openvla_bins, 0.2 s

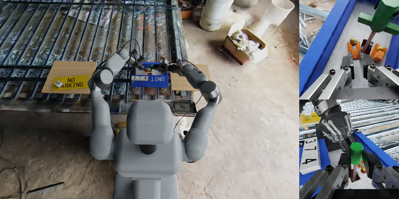R 24 -270 1352, -89 -16 43, 39 -77 51, 22. L -34 -256 1411, 52 21 83, 44 76 -47, 11. Camera 1206, 3 -51 -86

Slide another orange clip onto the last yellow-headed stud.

128 128 128 128 128 128 0 130 132 136 128 127 129 0
